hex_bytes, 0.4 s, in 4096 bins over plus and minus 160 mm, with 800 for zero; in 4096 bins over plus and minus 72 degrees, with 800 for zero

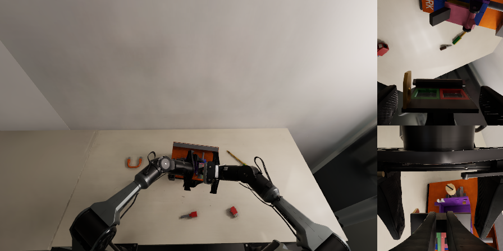R 73 670 337, -67 65 37, 10 -41 91, 12. L 66 690 346, 73 65 21, 9 -40 91, 84. Camera 926, 2 74 67, 100 -2 0

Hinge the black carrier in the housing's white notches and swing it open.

800800800800800800FFF8007FB83080080080026D
